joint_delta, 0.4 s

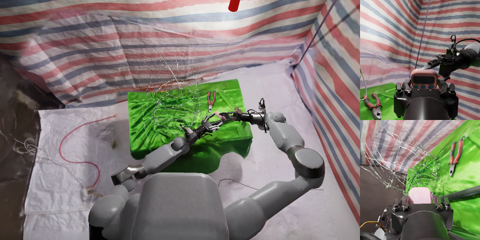R joints 20 30 -90 61 114 -39 -56, 550 -274 185, 27 85 -45, 14 -50 -86, 63. L joints 34 -84 32 -71 -40 -13 3, 542 -270 182, 60 -80 5, -79 -57 23, 70. Camera 67 -32 1264, 38 0 -92, 1 -100 0

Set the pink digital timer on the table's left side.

R500500500500500500500465 L500499500501500499500459
